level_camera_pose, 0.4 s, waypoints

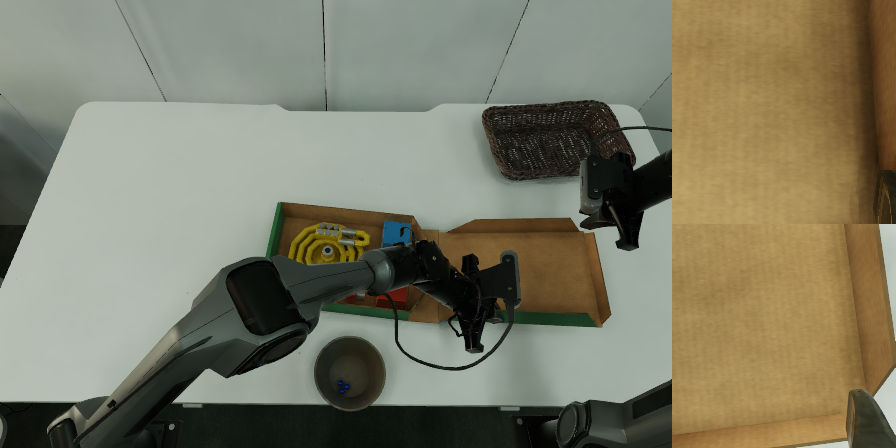R 430 600 347, -15 98 12, 21 -8 97, 20. L 274 689 201, 71 69 -15, -14 -7 -99, 2. Camera 750, 0 87 49, 100 0 0
R608650337485598512521492597020 L568672300571569485486493401002

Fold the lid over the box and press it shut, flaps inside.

R615652332476596512551502586008 L568672300571568485486493401000
